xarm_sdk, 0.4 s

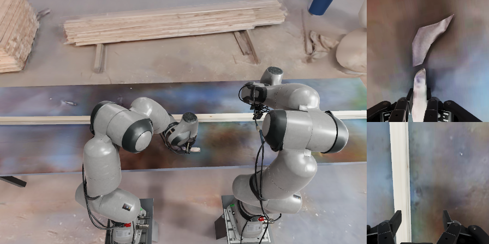R 503 -423 165, 0 0 -100, -100 2 0, 70. L 359 -30 14, -1 0 -100, 99 -16 -1, 24. Camera -175 22 1178, 53 -2 -85, -4 -100 0
right.set_servo_cartesian([503.4, -422.7, 165.5, 179.9, -0.1, -91.1])
right.set_gripper_position(665)
left.set_servo_cartesian([359.5, -30.0, 14.1, -179.7, -0.2, 80.6])
left.set_gripper_position(232)

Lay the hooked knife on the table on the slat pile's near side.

right.set_servo_cartesian([503.3, -422.7, 165.6, 179.9, -0.1, -91.1])
right.set_gripper_position(666)
left.set_servo_cartesian([358.7, -27.7, 31.6, -179.8, -0.3, 80.1])
left.set_gripper_position(556)
